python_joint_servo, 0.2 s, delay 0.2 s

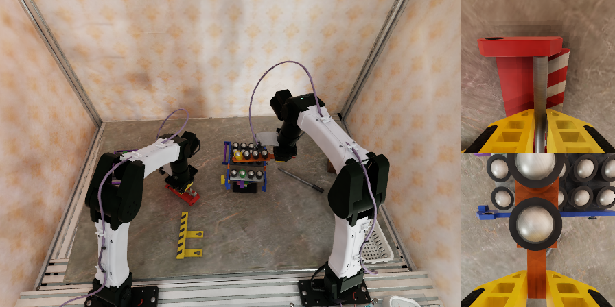R joints 17 113 111 -80 -1 -66, 386 -182 184, 12 5 -99, 99 -11 12, 14. L joints -20 120 88 -59 -1 -74, 356 153 38, -1 2 -100, 77 -63 -2, 9. Camera -119 16 833, 62 -4 -78, -5 -100 2
right.servo_j([0.295, 1.981, 1.936, -1.389, -0.015, -1.160])
right.gripper.move(0.014)
left.servo_j([-0.348, 2.097, 1.532, -1.026, -0.010, -1.293])
left.gripper.move(0.009)

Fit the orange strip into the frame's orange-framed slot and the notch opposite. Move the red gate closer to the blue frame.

right.servo_j([0.287, 2.005, 1.899, -1.369, -0.062, -1.171])
right.gripper.move(0.000)
left.gripper.move(0.000)
